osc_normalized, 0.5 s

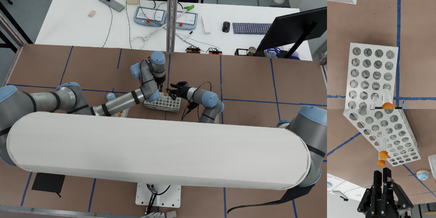R 503 -25 272, 49 68 -54, -81 58 0, 36. L 564 38 155, -2 -4 -100, 100 -1 -2, 22. Camera -151 -27 1394, 42 3 -91, 7 -100 0

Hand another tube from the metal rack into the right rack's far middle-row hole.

[0.000, 0.000, 0.000, 0.000, 0.000, 0.000, 0.18, 0.001, 0.002, -0.001, 0.001, -0.003, 0.005, 0.50]
